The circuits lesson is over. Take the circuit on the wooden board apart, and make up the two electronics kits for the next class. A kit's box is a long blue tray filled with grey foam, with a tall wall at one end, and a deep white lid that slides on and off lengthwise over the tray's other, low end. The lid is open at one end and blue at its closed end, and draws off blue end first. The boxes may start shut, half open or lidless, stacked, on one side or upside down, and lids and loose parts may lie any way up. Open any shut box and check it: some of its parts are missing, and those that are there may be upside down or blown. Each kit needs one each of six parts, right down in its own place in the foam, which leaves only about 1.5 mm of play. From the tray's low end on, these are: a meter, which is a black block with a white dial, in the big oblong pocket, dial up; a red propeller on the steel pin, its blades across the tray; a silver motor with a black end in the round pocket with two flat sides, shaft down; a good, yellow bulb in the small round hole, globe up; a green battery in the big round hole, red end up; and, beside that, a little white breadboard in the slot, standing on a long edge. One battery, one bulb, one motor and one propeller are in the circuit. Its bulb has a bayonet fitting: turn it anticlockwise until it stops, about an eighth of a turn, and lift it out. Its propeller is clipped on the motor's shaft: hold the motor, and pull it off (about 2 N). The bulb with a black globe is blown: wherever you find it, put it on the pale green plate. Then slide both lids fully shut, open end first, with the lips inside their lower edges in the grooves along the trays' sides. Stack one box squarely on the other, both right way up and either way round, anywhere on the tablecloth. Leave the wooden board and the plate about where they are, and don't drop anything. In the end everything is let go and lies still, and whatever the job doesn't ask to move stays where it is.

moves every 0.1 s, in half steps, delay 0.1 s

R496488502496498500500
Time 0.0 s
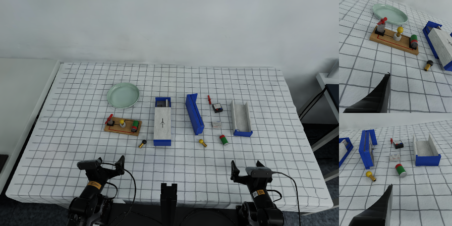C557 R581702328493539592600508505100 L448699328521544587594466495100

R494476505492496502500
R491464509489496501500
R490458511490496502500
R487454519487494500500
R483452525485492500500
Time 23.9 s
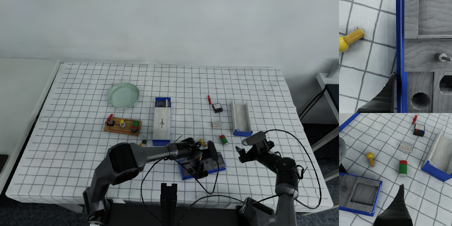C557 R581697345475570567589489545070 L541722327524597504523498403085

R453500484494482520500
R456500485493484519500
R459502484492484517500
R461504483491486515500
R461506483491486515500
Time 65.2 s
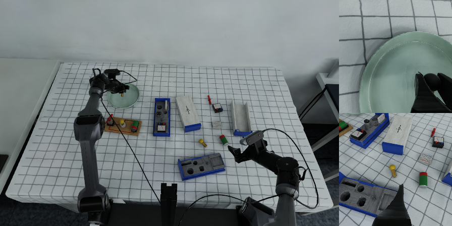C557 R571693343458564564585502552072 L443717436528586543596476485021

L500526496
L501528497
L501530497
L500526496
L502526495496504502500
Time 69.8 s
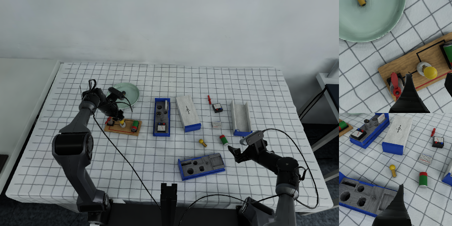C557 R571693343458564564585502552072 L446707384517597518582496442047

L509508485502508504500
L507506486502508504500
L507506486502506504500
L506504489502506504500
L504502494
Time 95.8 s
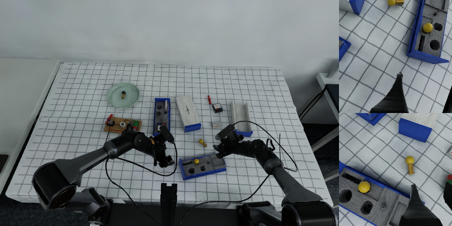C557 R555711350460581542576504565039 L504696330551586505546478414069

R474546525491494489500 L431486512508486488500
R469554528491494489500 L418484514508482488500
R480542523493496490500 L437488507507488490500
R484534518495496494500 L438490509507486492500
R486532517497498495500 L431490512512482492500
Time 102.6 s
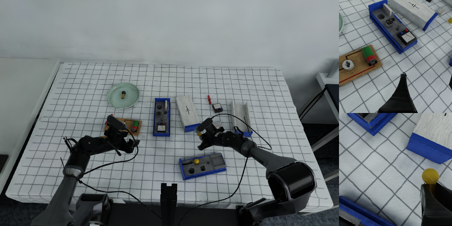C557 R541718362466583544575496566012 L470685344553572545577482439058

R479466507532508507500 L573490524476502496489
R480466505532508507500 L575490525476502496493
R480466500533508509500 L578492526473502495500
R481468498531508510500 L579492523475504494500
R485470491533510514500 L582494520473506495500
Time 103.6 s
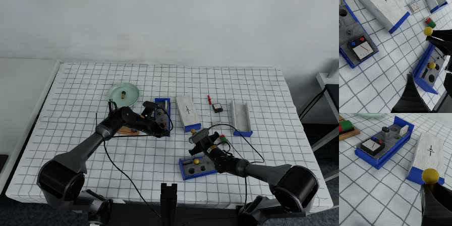C557 R532708361463553576581478554012 L502682352562578510569452446045

R503466472531502514500 L588500510472506493500
R503468474527502512500 L581504509475504494500
R504472476523500511500 L570506508480504494500
R506476480518500509500 L557504504485504496500
R506484484512500508500 L544502504489504496500
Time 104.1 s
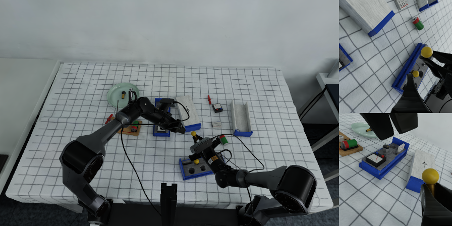C557 R531702356460535585583475549012 L517683355565576494565440453045

R504490489509500505500 L537502503492502497500
R506494495 L532504503495502498500
R505496497 L529504502495502498500
R505500497 L529504502
R505502497 L528504503495500498500
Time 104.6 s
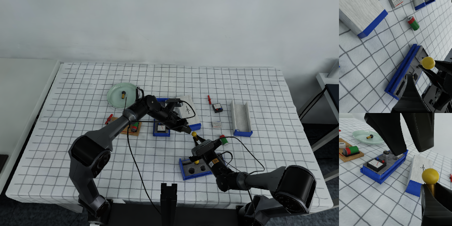C557 R531700354459530586584475549012 L523684356566574489564437456045

R505502497 L528504503
R504500498 L526504503495500498500
R502500499 L521504502
L514502502
L512500501
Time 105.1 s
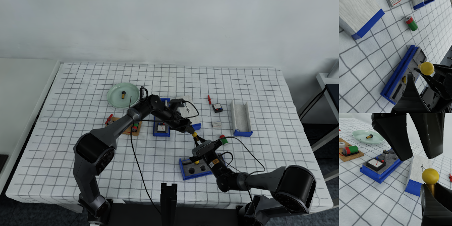C557 R532700354459530586584475548012 L526686356567573487563435458045

L510498502
L510498502
L510498502
L507500501
L504500500
hold
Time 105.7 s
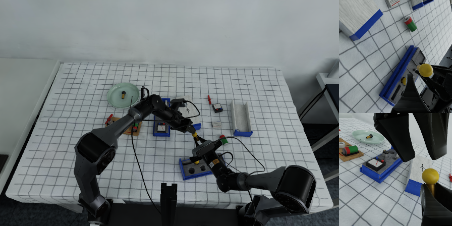C557 R532700354459530586584475548012 L527686356567573486563435458045

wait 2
L508504498
L517508494
L515506495
L515508500
L512508503
L513512505
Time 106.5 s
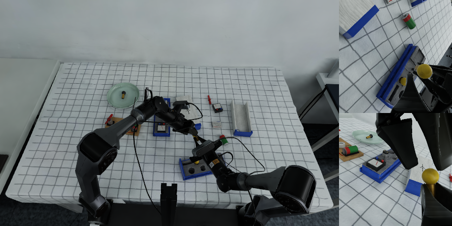C557 R532700354459530586584475548012 L530687354566573485563435457045

L511510504
L511510504
L511512504
L510512502
L506508504
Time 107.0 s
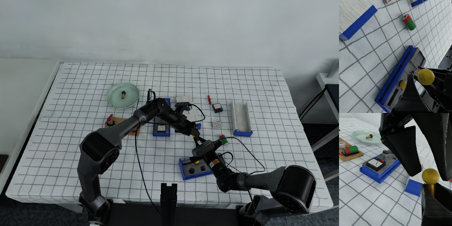C557 R532700354459530586584475548012 L532689354566573485563435458045

L502506504
L500504504503498501494
L500504504503498501494
L500504504503500501488
L498504505503500501488
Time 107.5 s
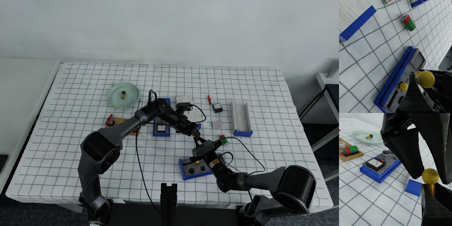C557 R532700354459530586584475548012 L533689354567573485563435458037

L497504503501500502488
L497502503501500502488
L498502501500500500488
L500498500500500500488
L500498500500500500494
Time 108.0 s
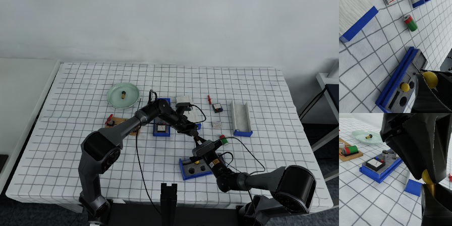C557 R532700354460530587584475548012 L533690354566574486563435457021

L500498500500500500494
L500498500500500500494
L500498500500500500504
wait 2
R500500500499500498515
R500500500499500498515
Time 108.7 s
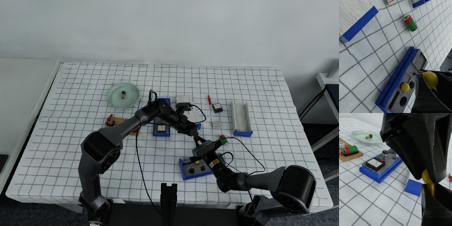C557 R532700354460530587584475548016 L533690354566574486563435457021

R500500500500500500509
hold
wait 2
R507496486 L489504514507500501500
R512492473 L477506531512500503500
R522492461499502498500 L463508553520502506500
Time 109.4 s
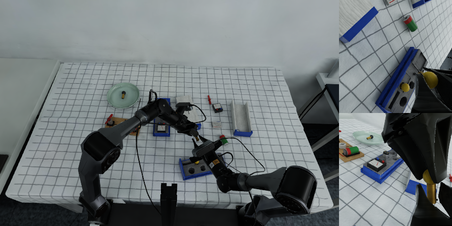C557 R531699353459529586584475548025 L533690355566574486563436457021

R534494458497504495500 L449508570528502507500
R534496464497504495500 L452506568528502507500
R543498474495506494540 L453506570528502507500
R550498479492506493540 L451506575528502507500
R553500482491508491530 L450508578528500509500
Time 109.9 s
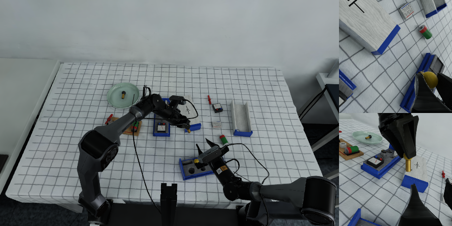C557 R539696346462530587585475546059 L523691366562579498565447446021

R560502488485506491512 L447512580528500509500
R567502493481506493500 L445512581530502508500
R567502493478504495500 L447512580530502508500
R564500495474500497500 L447514580530502508500
R560496497473496499500 L447516580531502510500
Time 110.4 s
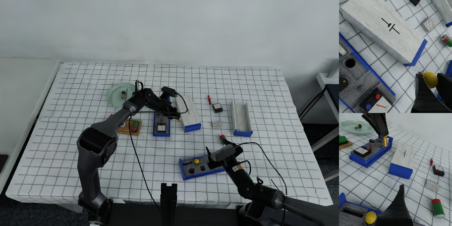C557 R552695345468540586587477544070 L514693379558581510567460437021

R551490496473492504500 L446518578529502511500
R539488493474488505500 L451522571527502510500
R531490490477488506500 L458522561523502507500
R526494490479488503500 L464520552520500506500
R519494493484490503500 L472518544517500503500
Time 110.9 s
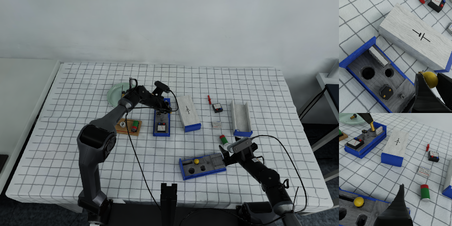C557 R563693344465553577587489547070 L505698391553582522567475430021

R514498496486492502500 L480514533512500501500
R514502498486494502500 L485516525509500500500
R517502499486494502500 L487516519507498501500
R514502498485494505500 L488516517507498501500
R514500498485494505500 L487518515
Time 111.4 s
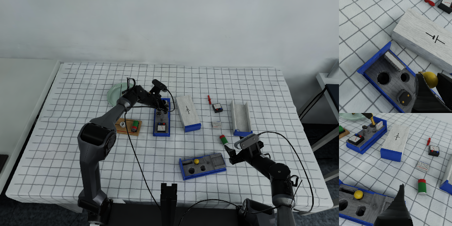C557 R568692344462559572586494550070 L502700396552581528567482428021

R514500498486494504500 L486522513503498501500
R514500498486494504500 L486522513503498501500
R510502498488496503500 L489518509
R505502497492496502500 L492514506
R504504498495498503500 L493512503
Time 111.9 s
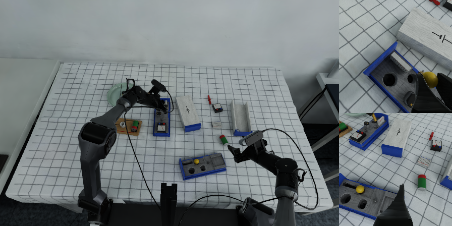C557 R570691343460563566585499553070 L501702398552580530567484427021

L493510503
L493510503
L495508503
L496504502
L500502500
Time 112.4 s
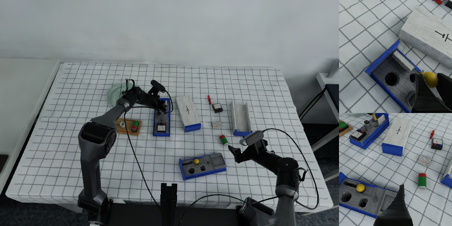C557 R571692343459564565585501553070 L500704398552580530567484428021

hold
hold
hold
hold
L499506498
L499512498
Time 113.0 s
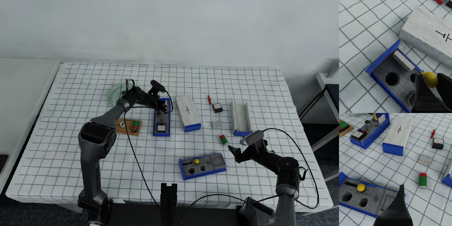C557 R571692343458564565585502553070 L500704398551580530568484428021

L499512498501500502500
L499514498
L499514498
L500512500
L500512500
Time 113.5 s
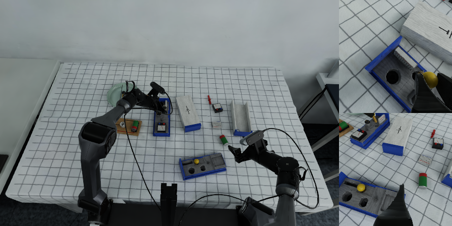C557 R571692343458564565585502553070 L499706398551581531568484428021

L502514499
L502512499
L502514499
L502516499
L502512499
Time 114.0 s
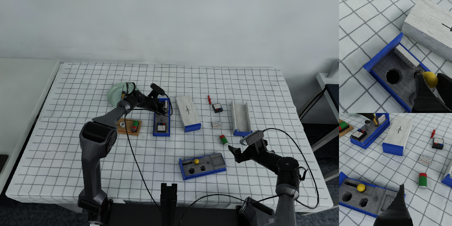C557 R571692343458564565585502553070 L499709398551581531568484428021

L502510499
L502510499
L499508498
L497506497
L495504498
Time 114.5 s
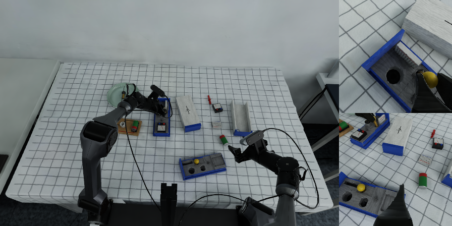C557 R571692343458564565585502553070 L499711398551580531568484428021

L493504499
L496506500
L496510502
L498510501500500504500
L500510500500500509500
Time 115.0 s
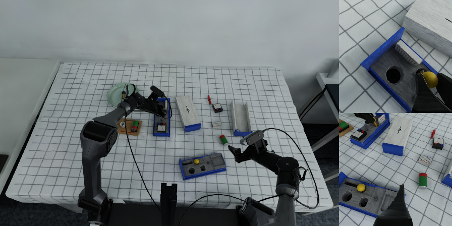C557 R571692343458564565585502553070 L499713398551580531568485428021

L503508501497500512500
L502508504497500517500
L503508503496500520500
L504504500496500520500
L504504500494500520500
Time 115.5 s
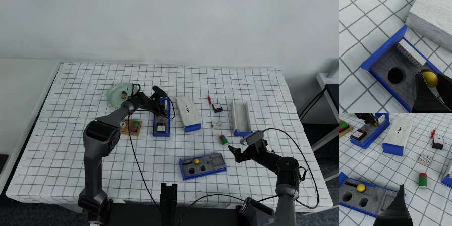C557 R571692343458564565585502553070 L500714398544585530569490429021

L504504500494500520500
L506506499494500520500
L506506499494500520500
L506504499494500520500
L506504499493500519500
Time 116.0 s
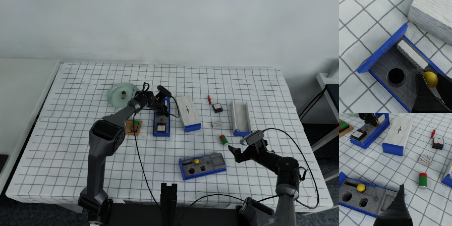C557 R571692343458564565585502553070 L501716399532591527570496429021

L504502498495500513500
L502502499497500508500
L501502497
hold
hold
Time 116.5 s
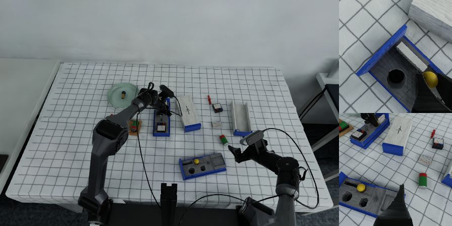C557 R571692343458564565585502553070 L502716399527593525571499429021

R497512521488506497500 L501500497499500503515
R493524543476514491500 L503500497499500503515
R496532563468522488500 L501500497501500502509
R503534573465528485500 L502496499
R499534575465528487500 L501494502
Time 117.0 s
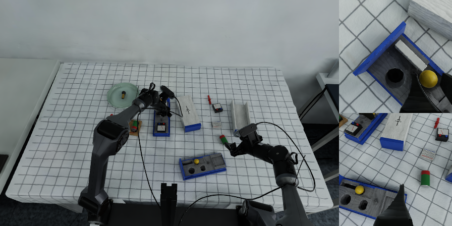C557 R569696349463575556587506549070 L502717399525594525571500429035

R498534576465528487500 L501494502
R497538574465526487500 L497478497
R495534575465526487500 L490462492
R493536571463524486500 L481446482
R492540568461524487500 L474438472501500497500
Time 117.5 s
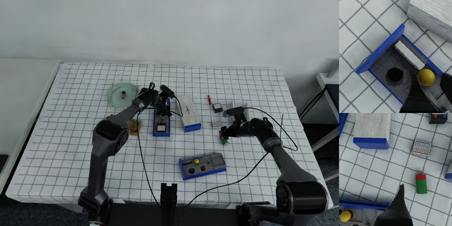C557 R568707366480592534595509530070 L502713398525593526570500429035

R494542562463522486500 L461442459505498496500
R492542559465522487500 L452446449506496493500
R494530540475516489500 L460460461506496493500
R494530534478514490500 L459462464509496491535
R494530534479512492500 L456464457513496490535
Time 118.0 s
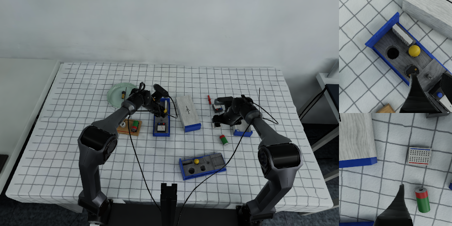C557 R567715377490598514599508515070 L495704389527592528571500430042

R493536538476512491500 L447462447514494487521
R497524526484510494500 L462470465513496490500
R497524517487508495500 L462474465513496490500
R497526517489508494500 L456476457515494489500
R495532522486508493500 L446474446516494486500
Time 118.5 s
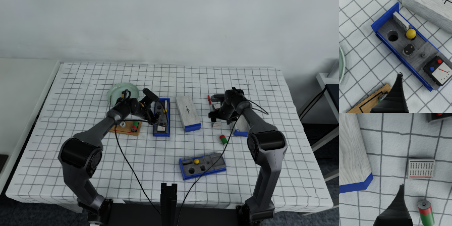C557 R566722383494600502600506508070 L486698379532588535573500432069

R496524515490506493500 L460478461513494490500
R498510505496502495500 L460480461513494490500
L452482454515494489500
R498494501 L444482445516494488500
R498494501 L460484461513494490500
